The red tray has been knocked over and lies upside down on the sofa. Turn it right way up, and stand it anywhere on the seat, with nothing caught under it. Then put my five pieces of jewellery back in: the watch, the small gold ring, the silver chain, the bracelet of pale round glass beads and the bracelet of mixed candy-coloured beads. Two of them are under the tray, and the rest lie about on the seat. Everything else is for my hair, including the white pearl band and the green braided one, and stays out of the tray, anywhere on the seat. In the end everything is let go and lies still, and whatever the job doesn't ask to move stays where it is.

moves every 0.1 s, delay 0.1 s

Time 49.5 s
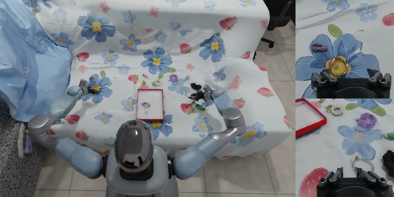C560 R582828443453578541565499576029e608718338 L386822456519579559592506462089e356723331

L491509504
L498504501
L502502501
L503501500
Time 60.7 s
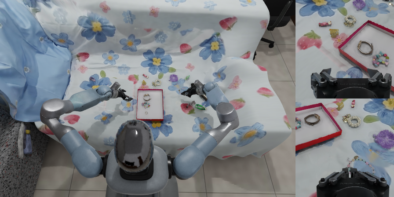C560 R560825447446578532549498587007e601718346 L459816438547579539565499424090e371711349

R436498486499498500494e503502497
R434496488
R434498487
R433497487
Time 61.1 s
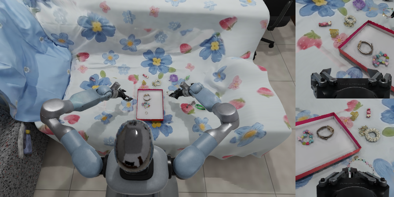C560 R535825442447579531548499588007e601718346 L459816438547579539565499424090e371711349

R437503488
R440510489e487518512
R460519490e490523509
R477521494
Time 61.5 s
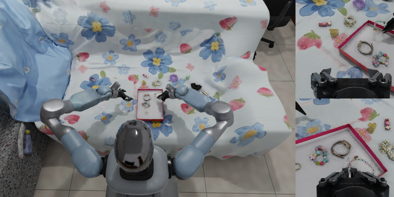C560 R511827438446579530547499588007e596721350 L459816438547579539565499424090e371711349

R492518499
R496514500
R498508501
R499506501
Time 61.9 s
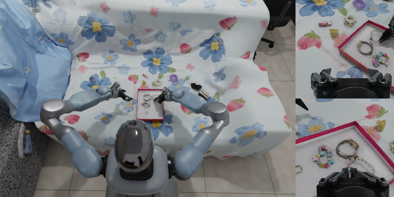C560 R507834437446579530547499588007e594726352 L459816438547579539565499424090e371711349

R500502501500501500519
R500501501500501500519
R500500501500500500514
hold
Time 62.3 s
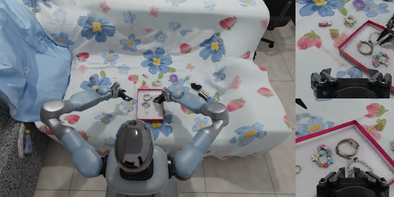C560 R506835437446579530548499588022e593726353 L459816438547579539565499424090e371711349

hold
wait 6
R503489498
R505478497
R511468497501511500500
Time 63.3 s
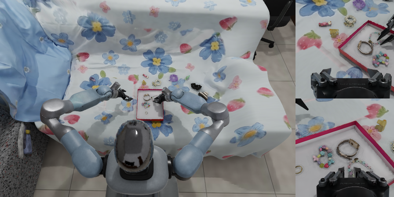C560 R507833436446579530547499588023e595725351 L459816438547579539565499424090e371711349

R514464496502522500500
R521476489502523501500
R527488488503522502500
R538499487502523501507
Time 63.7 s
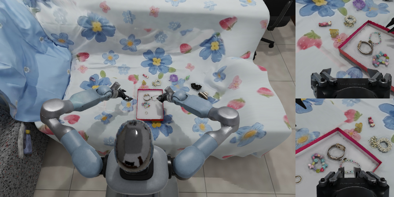C560 R516821436458577547572497570023e604722342 L459816438547579539565499424090e371711349

R537500487502523501507
R537498489502524501509
R538499488502523501506
R539499489502523500507
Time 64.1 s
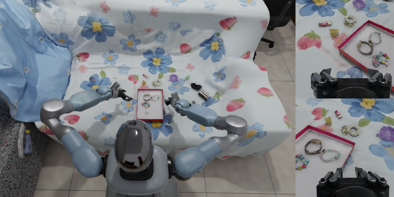C560 R534821433477575562592495539032e612725331 L459816438547579539565499424090e371711349

R540500489502524500505e508513482
R538499490502524501507e506514484
R540501489502524501505
R541500491503524501507
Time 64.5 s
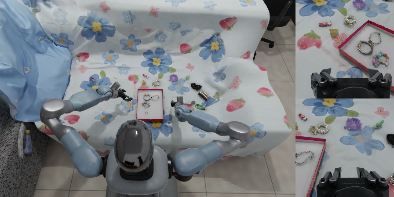C560 R552821429501573569600495504039e614729325 L459816438547579539565499424090e371711349

R541500490502524501505
R541502490502524500507
R540503492503524500505
R536512492501515500500e501511492
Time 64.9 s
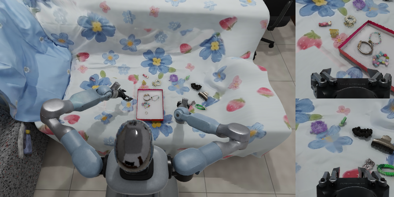C560 R569821426526570567594496467047e615732323 L459816438547579539565499424090e371711349

R536516493500507500500e506508484
R533517493500504500500
R523514496
R511508497
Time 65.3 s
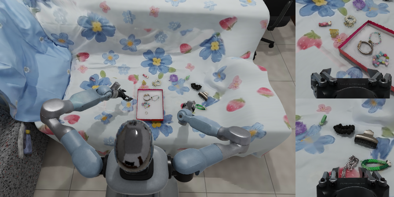C560 R581827424532569565591497458048e616734320 L459816438547579539565499424090e371711349

R507504497
R502500499
R502500499
R502500499
R502500499
hold
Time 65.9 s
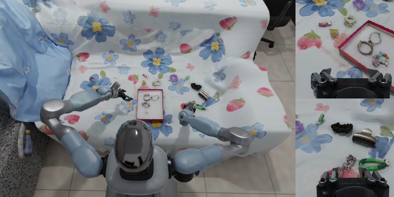C560 R583828423533569564591497458048e616734319 L459816438547579539565499424090e371711349

hold
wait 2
R505508507499508500500
R509516515499516499500
R507518522500518499496
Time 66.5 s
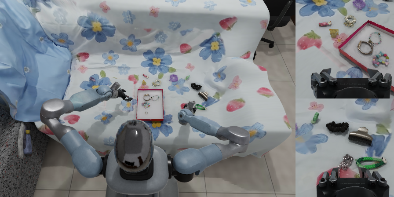C560 R585831424538570561587496450048e614736322 L459816438547579539565499424090e371711349

R510519521500518499500
R509517514500513499500
R505514508500507500500
R504508503
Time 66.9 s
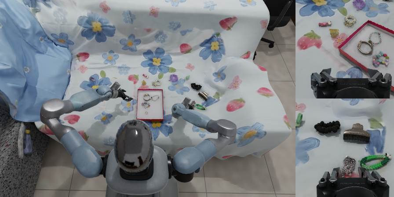C560 R588838431551569551574495433045e605744334 L459816438547579539565499424090e371711349

R501504501
R499503499499500500460
R498503499499500500460
R497503499499500500466
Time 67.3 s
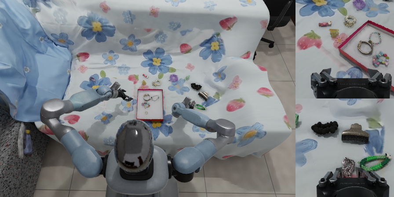C560 R589838432552569550573495432032e605745335 L459816438547579539565499424090e371711349

R497503499500499500470
R497503499500499500470
R498503498499500500470
R498495498
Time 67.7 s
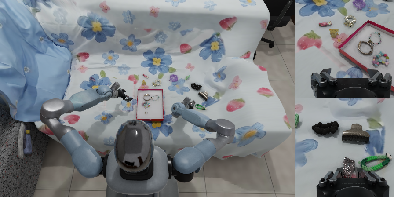C560 R589838432552569551573495432030e605744335 L459816438547579539565499424090e371711349

R498488498
R499466500500495501490
R501447503501492500490
R500438506502487500490
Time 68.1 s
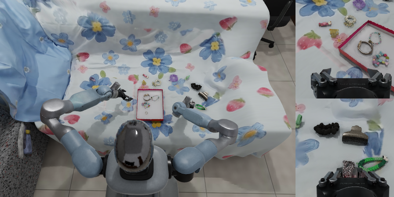C560 R589831430550570551576493435030e608741332 L459816438547579539565499424090e371711349

R495440505502482501490
R500463503502490501490
R499485503e504499492
R497497502e500505499
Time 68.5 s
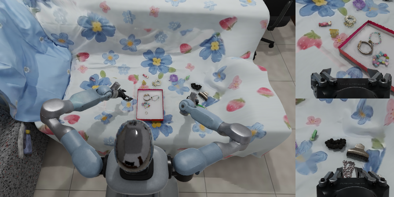C560 R589814431540570559586495448030e615731323 L459816438547579539565499424090e371711349

R499497502
R500496502
R500496502
R500497502
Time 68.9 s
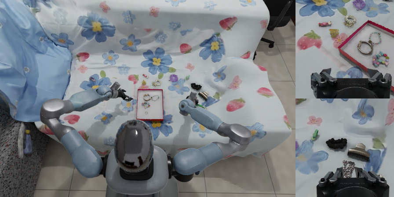C560 R588814431540570560586495449030e615732322 L459816438547579539565499424090e371711349

R500498502
R500498501
hold
hold
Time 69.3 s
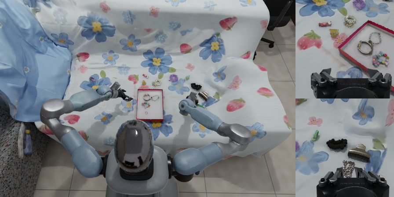C560 R588813431540570560586495449030e615732322 L459816438547579539565499424090e371711349

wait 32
R483500497500496500490
R466499495500492500490
R445501490500487501490
R433501488500484501490
R427502485499483502490
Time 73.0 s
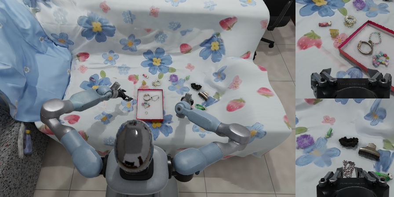C560 R573811430532569565592496460030e614733324 L459816438547579539565499424090e371711349

R428502485499483502490e491516510
R429502486499483501490e489519512
R429502486499484502490
R429499486500484502490
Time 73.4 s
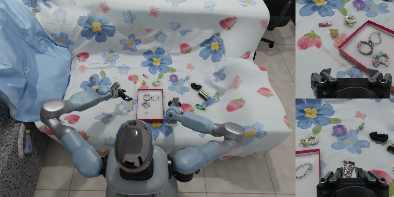C560 R545811424514569570598497483030e611738329 L459816438547579539565499424090e371711349

R430500486500484501490
R432508485500483501490
R436514487500483502490e482522513
R461532489498490501490e484527506
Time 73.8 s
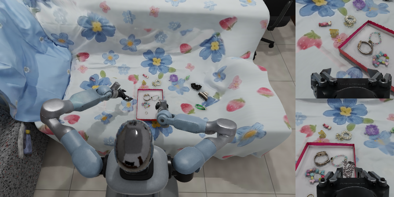C560 R517812420496568573600499507030e604743336 L459816438547579539565499424090e371711349

R482544494
R496543497
R498537497
R501527498
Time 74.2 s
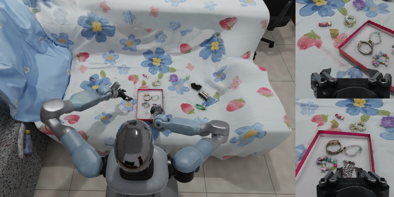C560 R509825418491569572599499512030e599752337 L459816438547579539565499424090e371711349

R500521497
R499514498e497510497
R498510498e497509497
R498505498500500500520
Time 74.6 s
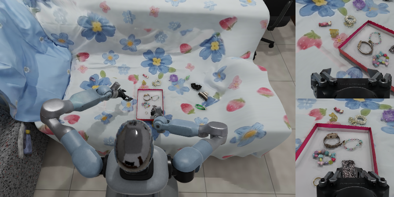C560 R510832418492569572599499512030e598755336 L459816438547579539565499424090e371711349

R497503499500500500520
R497502499500500501517
R498502499500500501505
R499502498
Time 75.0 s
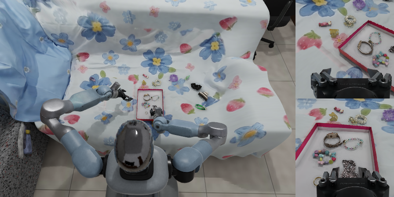C560 R509833418492569572599499512048e598756336 L459816438547579539565499424090e371711349

R499502498
R499502499
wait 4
R500490496
R501480494
R512464490500500500507
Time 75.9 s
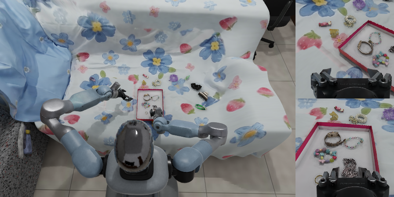C560 R509832416492570571599499512048e600754335 L459816438547579539565499424090e371711349

R522455487500500500507
R540465488501500500522
R552479489501500500519e537473451
R554489490500501499524e531476450
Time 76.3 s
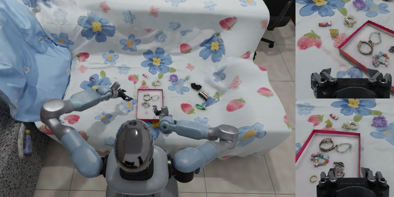C560 R522819411492570571599499512065e609745326 L459816438547579539565499424090e371711349

R544490491500500500515
R531492494501500500514
R523494496501500500508
R509497498
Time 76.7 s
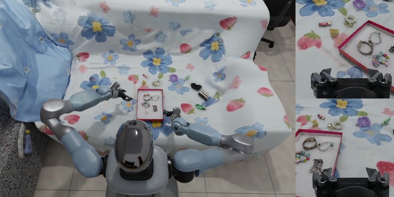C560 R538815408492569572599499512086e619736311 L459816438547579539565499424090e371711349

R505498500
hold
hold
hold
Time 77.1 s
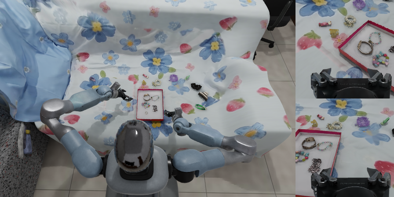C560 R540815408492569572599500512089e620735308 L459816438547579539565499424090e371711349

hold
hold
hold
hold
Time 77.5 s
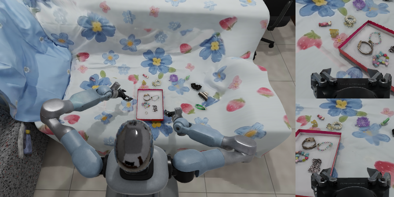C560 R540815408491569572599499512089e620735308 L459816438547579539565499424090e371711349

hold
hold
hold
hold
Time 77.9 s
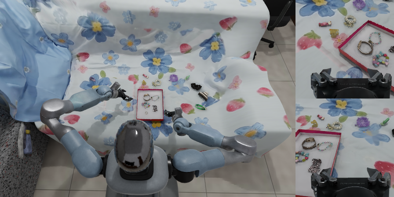C560 R540815408492569572599499512089e620735308 L459816438547579539565499424090e371711349

hold
hold
hold
hold
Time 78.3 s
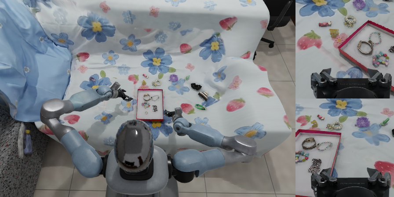C560 R540815408492569572599499512089e620735308 L459816438547579539565499424090e371711349

done
